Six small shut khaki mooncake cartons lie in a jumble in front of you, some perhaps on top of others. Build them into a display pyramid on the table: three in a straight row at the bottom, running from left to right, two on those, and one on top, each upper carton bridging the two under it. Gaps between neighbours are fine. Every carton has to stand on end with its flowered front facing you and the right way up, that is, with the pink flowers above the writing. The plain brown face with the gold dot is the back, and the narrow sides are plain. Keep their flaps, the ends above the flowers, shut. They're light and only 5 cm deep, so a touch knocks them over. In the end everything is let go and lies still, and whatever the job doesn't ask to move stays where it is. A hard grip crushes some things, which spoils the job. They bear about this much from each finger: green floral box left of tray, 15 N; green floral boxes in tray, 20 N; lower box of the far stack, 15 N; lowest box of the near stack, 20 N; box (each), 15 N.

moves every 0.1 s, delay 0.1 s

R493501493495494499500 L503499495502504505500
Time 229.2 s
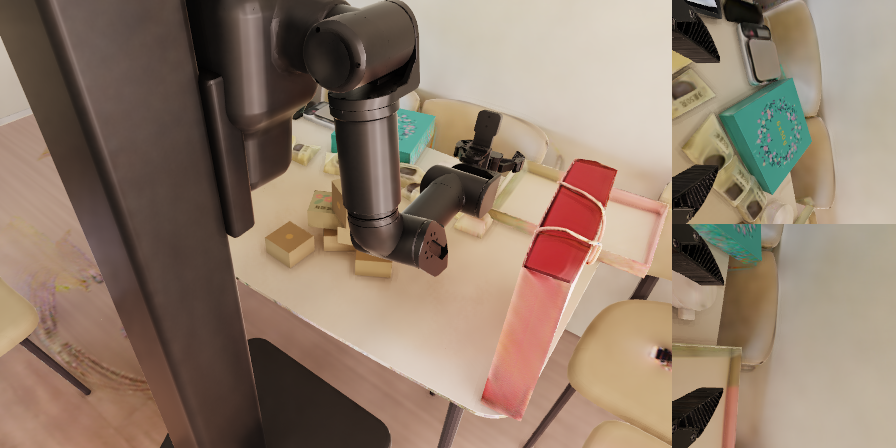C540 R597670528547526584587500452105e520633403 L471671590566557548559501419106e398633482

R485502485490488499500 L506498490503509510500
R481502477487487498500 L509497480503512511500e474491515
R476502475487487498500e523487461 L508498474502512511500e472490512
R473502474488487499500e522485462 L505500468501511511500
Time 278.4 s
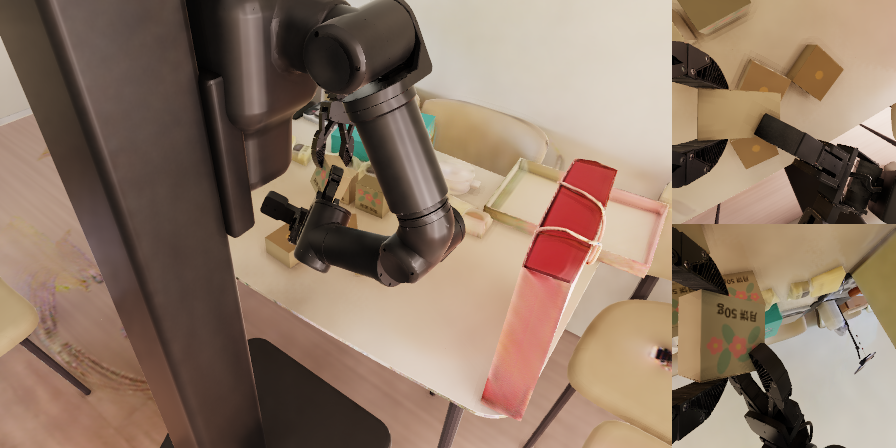C540 R493683512512509599539408504094e529629392 L493680520483585450415462464051e424596543

R496498470
R495501464498501503500
R496502467497502505500
R498503478496503508500 L511491501499496498500
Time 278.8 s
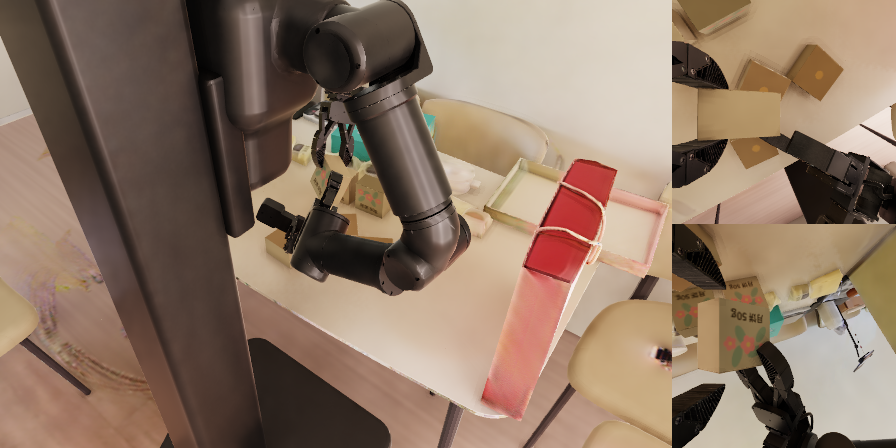C540 R492682500513511599542410504099e530627387 L493680520483585450415462464051e424596543

R501506487494503511500 L523481501498492496500
R502504493495503511500 L528477503498492495500
R503505494495504510500 L531477503498492495500
R502507494494504511500 L533478503499491495500
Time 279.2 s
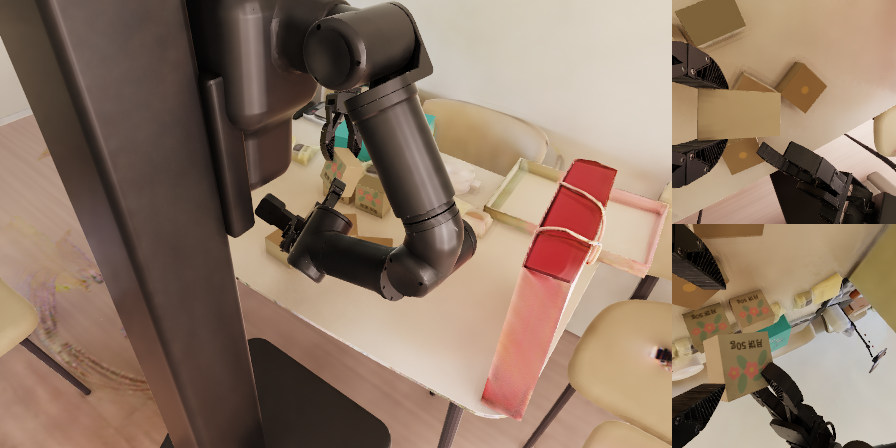C540 R493684497516521596556417509099e531625382 L502673520493584446417465456051e426595543

R502506494495503511500 L531480504499491495500
R504507495495503510500 L531481503499491494500
R505509496494504511500 L533482504499491495500
R504507498495504510500 L532483503499492495500
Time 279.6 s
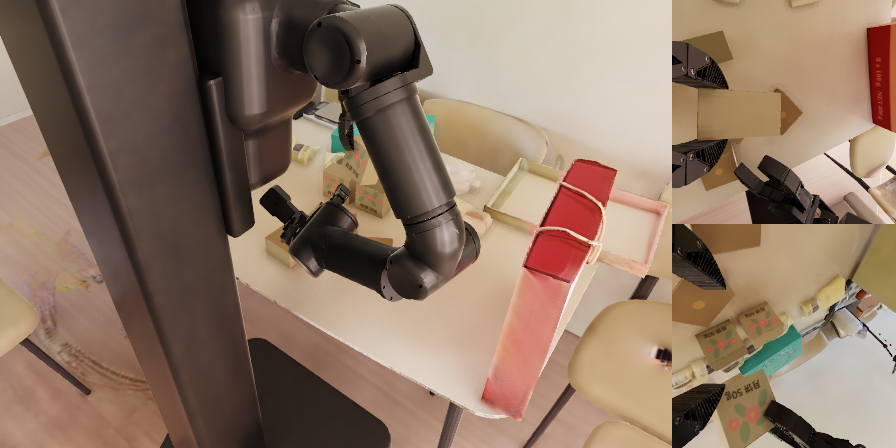C540 R494688495517532593569429512099e531624380 L515666521506583445422470446051e430595543

R504507498495504510500 L534487503500491495500
R504509498495504511500 L536490504500489495500
R505508499495503510500 L534491502500490495500
R505509500495503510500 L533499502501490496500
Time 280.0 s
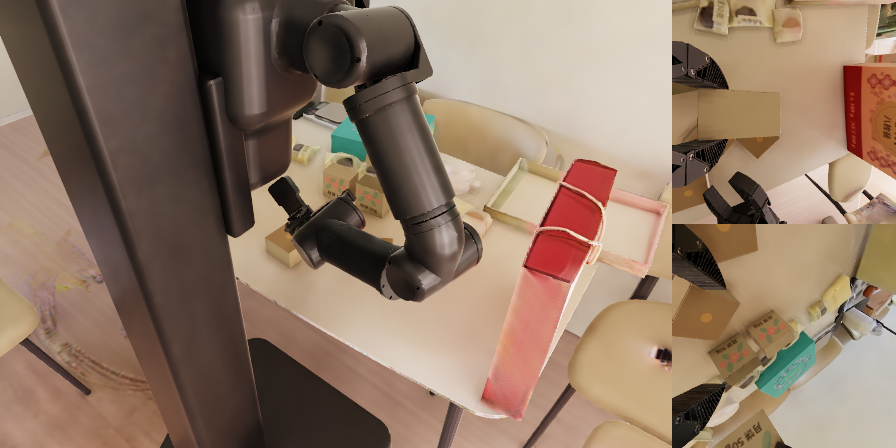C540 R495691495516541590579441513099e531624379 L529662522519582447428475435051e436595540

R506509501495504511500 L535506502502490495500
R505509501495504511500 L531508501502491496500
R505509502495504510500 L523518501502491497500
R505510503495504511500 L519527501504492496500
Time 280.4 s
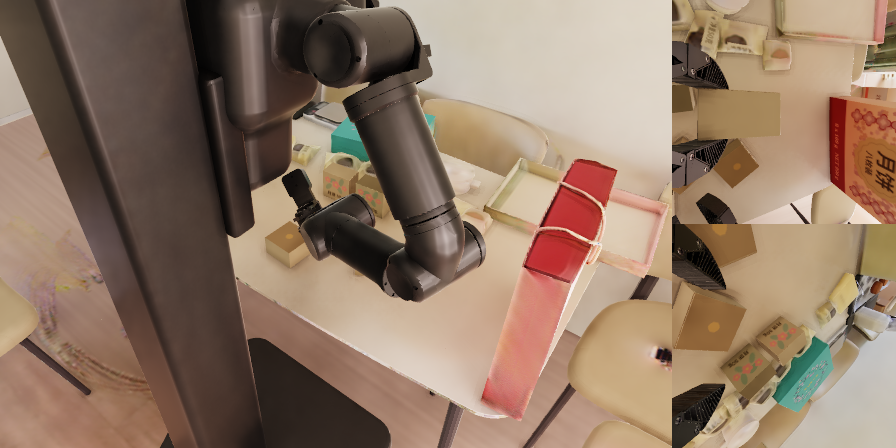C540 R496695496514549586587453513099e531624379 L540665523530583453435482426051e441598537

R504508503495504510500 L513530499503493497500
R505508504495504510500 L508530498503495498500
R504510505495504511500 L504533499504496498500
R505510505496504510500 L501533498504497499500
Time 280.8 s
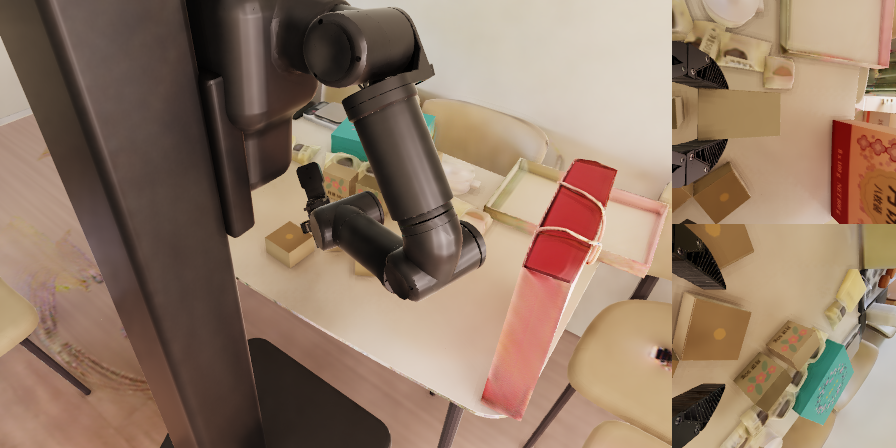C540 R498699497509559580595471511099e531624379 L546679524539584462442490419051e442605532

R504510505495504510500 L496534497503498500500
R504510505495504511500 L495534498503498499500
R505509506496504509500 L493533498503498499500
R505506504497503505500e494503502 L495520497
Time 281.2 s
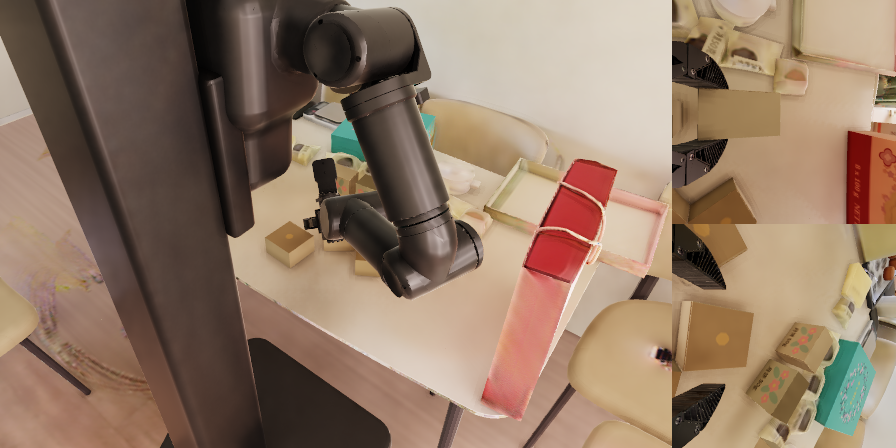C540 R499704499504565576599486507099e530625381 L544692524541585468445495417051e441609528

R503504504497502505500 L496515498502500500500
R501505502497502505500 L497515500
R502505503498502504500 L495516498501500500500
R501505502498501504500 L496513499
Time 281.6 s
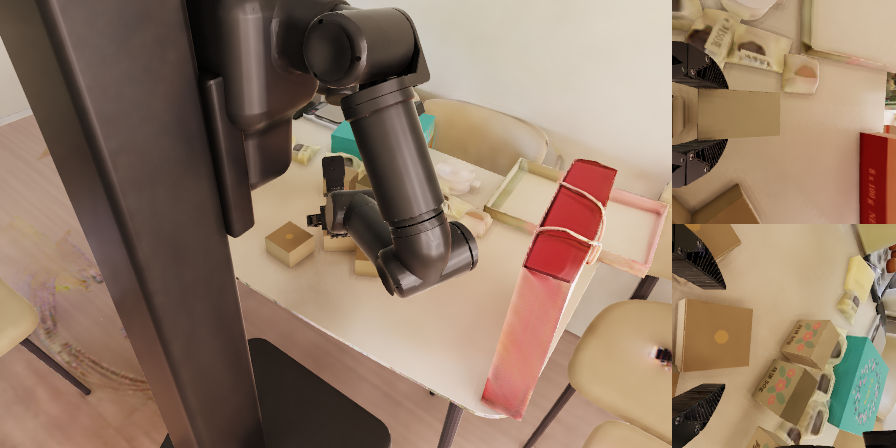C540 R499705500501568573600493505099e528626382 L542698523541586470445497417051e440612526

R502504502499501503500 L497510499501499500500
R502503502499501502500 L498509499
R501502501499501503500 L498508498501500500500
R501502502499501503500 L498507499
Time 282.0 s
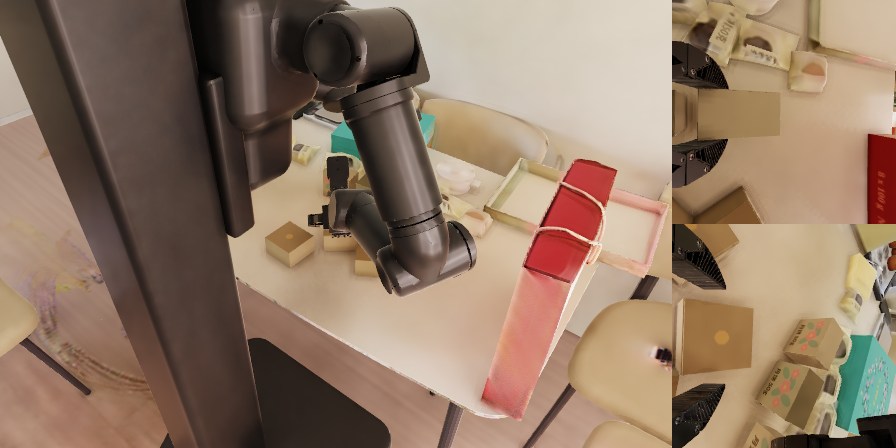C540 R499706501499570572600497504099e528627383 L541702523541586471445498416051e439613525

R502503502499501502500 L498507499
R501502501499501502500 L498507500501500500500
L500504500
hold
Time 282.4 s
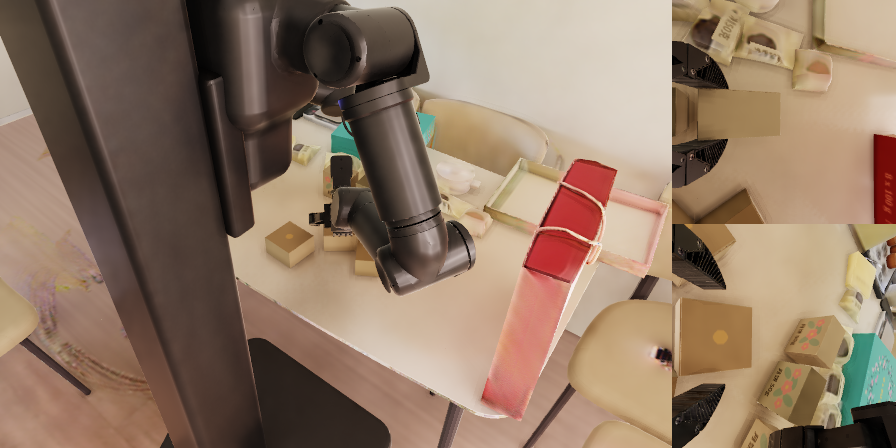C540 R500707501498570571600500503099e528627383 L541704523541587472445499416051e439614524

hold
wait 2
R500506504 L501502500
R499512509499501500500 L501505500
R500512513 L500506501
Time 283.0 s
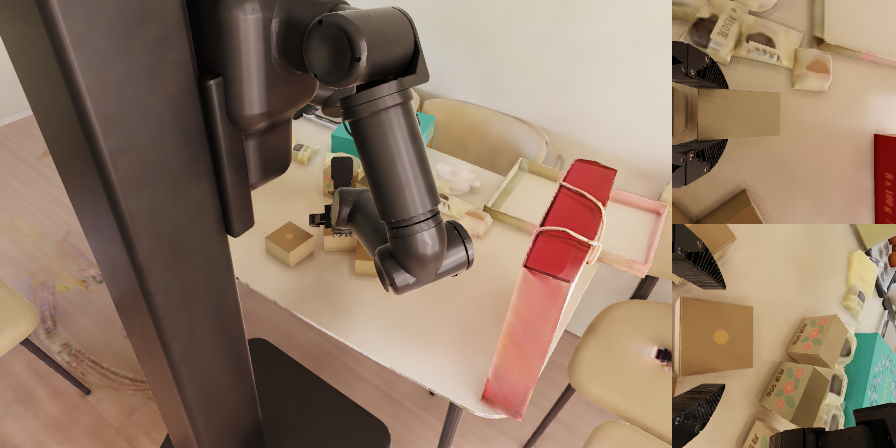C540 R500710503498571570600500502099e527628385 L541705523542587472445499416051e439614524

R499510512 L499505500
R501509510 L500504500501500500500
R500507508 L500503499
R500504507 L500502499
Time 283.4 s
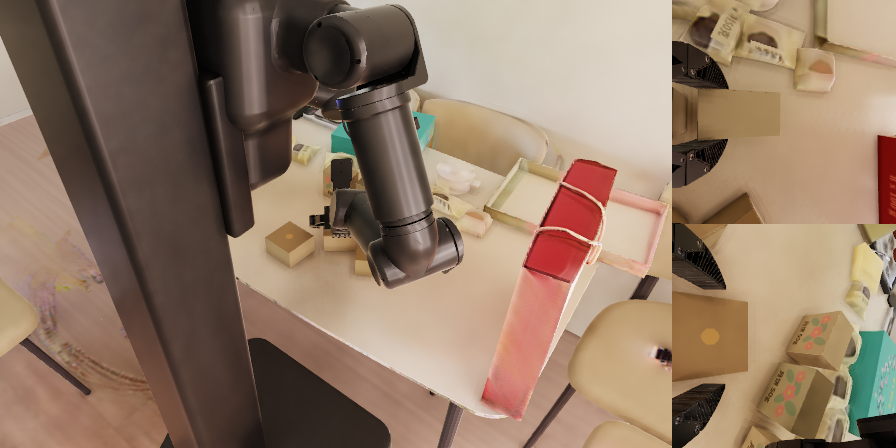C540 R500714507499571570600500502099e525630390 L541707523542587473445500416051e440614523

R500504506500499499495 L500504500
R500504506500499499495 L500506500
R500504506501500500495 L499507500
R499504505 L499506500
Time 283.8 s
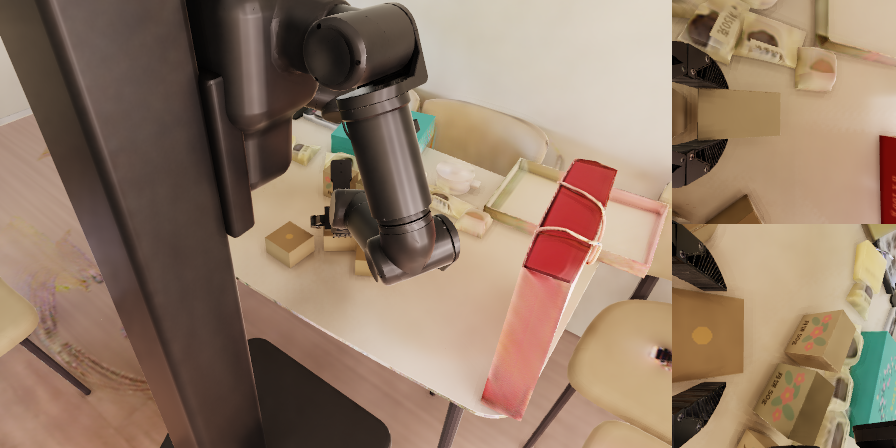C540 R500715509499571570600499502096e524630392 L541708523542587473445500416051e441615523

R499503503500500500495 L500504500500499500515
R500501503500500500495 L500502499500499500515
R500500502500500500495 L500501499500500500511e501496504
R500500500500500500495 Le501496504
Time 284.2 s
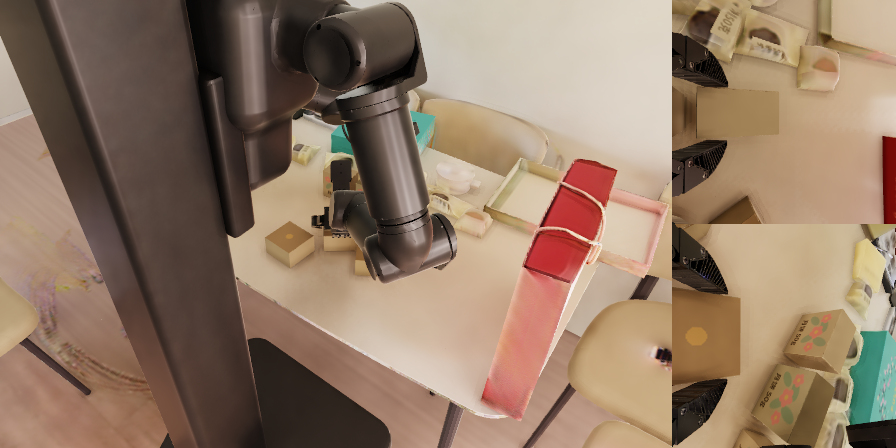C540 R500716510499571570600500502090e524631393 L541709522542587473446500416064e441615522

R500499500500500500495 L499500503
R500500500500500500495 L498500502
R500500500500500500495
R501500500500500500495
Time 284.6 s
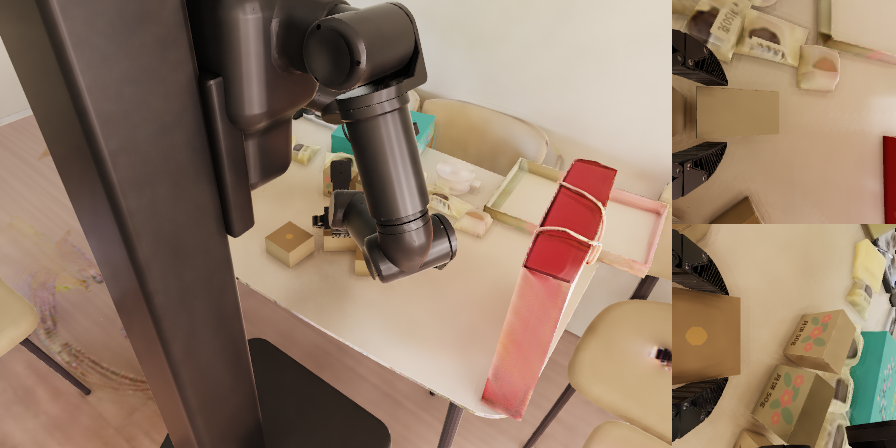C540 R500716510499571570600500502086e524631393 L541710523542587473445500416064e441614523

R501500500500500500495
R500500500500500500508
hold
R502485503 L494487504
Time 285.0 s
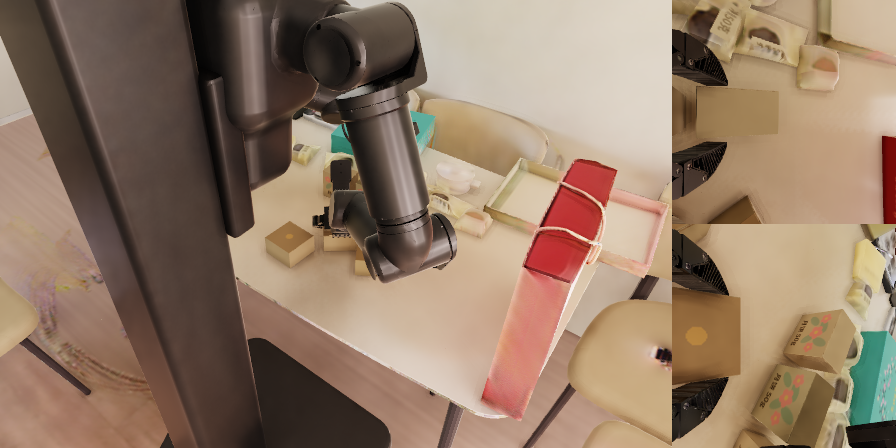C540 R500716510499571570600500502086e524631393 L541709523542587473445500416064e439614524

R503471505 L488474508
R507464507500503503500 L484467514501499498500
R508467504499505506500 L483465516502498496500
R509475501499506507500 L481469517503496494538
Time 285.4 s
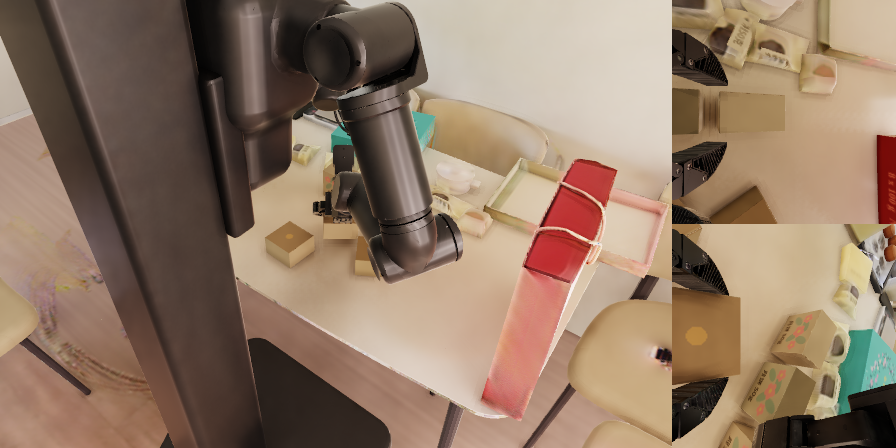C540 R501704512497572569600505499086e526630392 L534698528543587475447503415064e429612529

R508482499498506508500 L480474515504495493538
R508485497498507508500 L477477514504495493529
R507490499499505504500 L486485508502497495512
R505491498499504505500 L485485506503496494500
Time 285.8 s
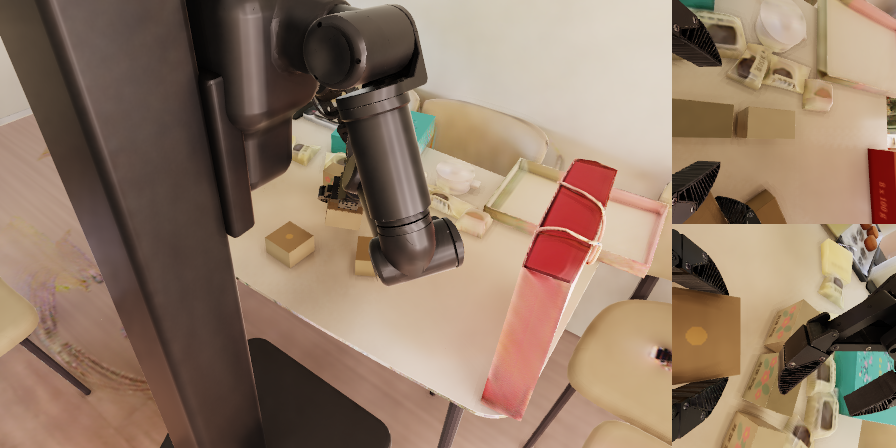C540 R504698511496573568599514491086e525630390 L526689534552584483453512412103e413610533

R505488497498505508500 L480480508505495492500
R509485497498507508500 L473478511505494492500
R506490499499504504500 L485486505503496495500
R506491498499504505500 L484486500504496494500e472500491
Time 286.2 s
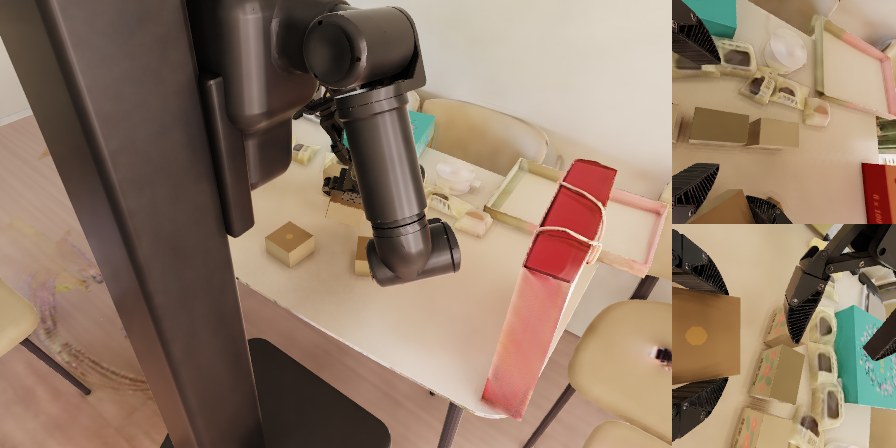C540 R506694510493575566596523484086e524629388 L518682538561579493461522410103e399609532

R508488495498506508500 L478480500506494491500
R511487496498507507500 L474483500505495492500
R511487495498507508500 L476482494505495491500
R511486494498508511500 L474480491507493489500
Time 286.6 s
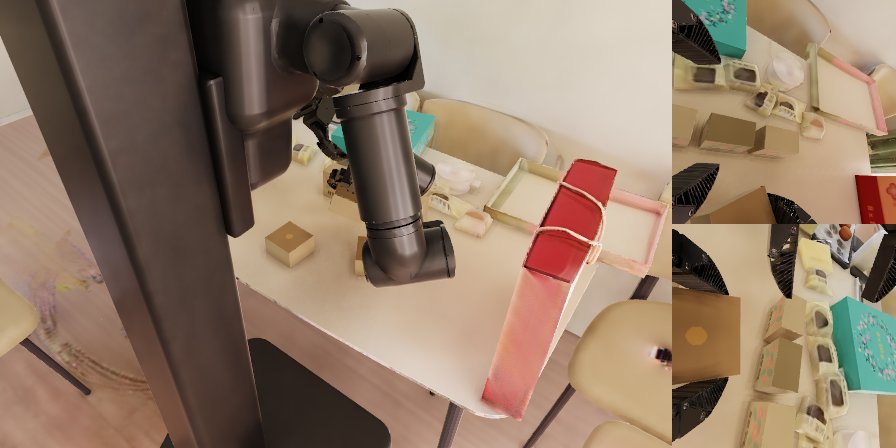C540 R508689508489576564591534475086e522630387 L510674539571570506473535410103e385606528

R512490495498507507500 L479487489505496492500
R512490495498507507500 L480491483505496492500
R510487493497508511500 L478486481508494488500
R511491495498506507500 L482493480504497493500
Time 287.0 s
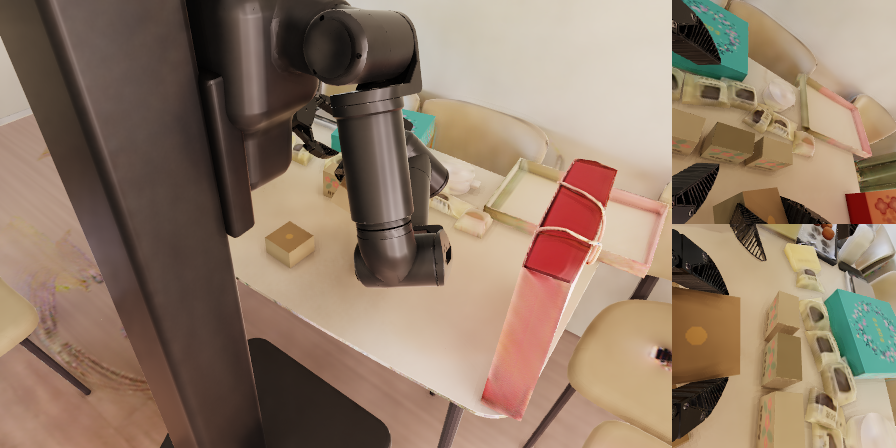C540 R512684506484576563582546465086e520630387 L501667534580556520488549414103e373601523

R512492495498506506500 L485498476504497493500
R510490492497508510500 L486493473508495488500
R510493494498506507500 L486501471503497493500
R510496494498506507500e506498495 L491503470503497494500e493510480
